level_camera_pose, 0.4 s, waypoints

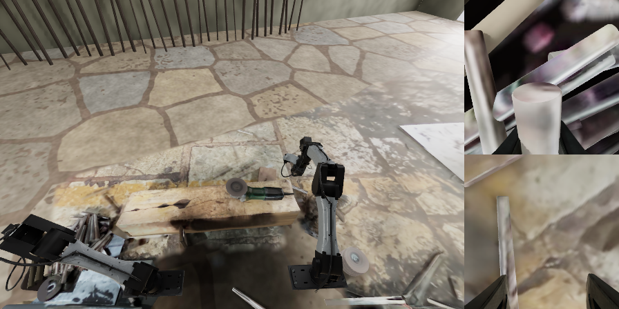R 395 907 650, -6 99 13, 50 -8 86, 54. L -736 927 227, -14 99 8, 18 -5 98, 21. Camera 1002, 2 76 65, 100 -2 0
R599727413494599513550492586054 L316732307486599508518495598021

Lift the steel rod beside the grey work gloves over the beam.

R598733407494600502551501586055 L317735305489599505516497599000
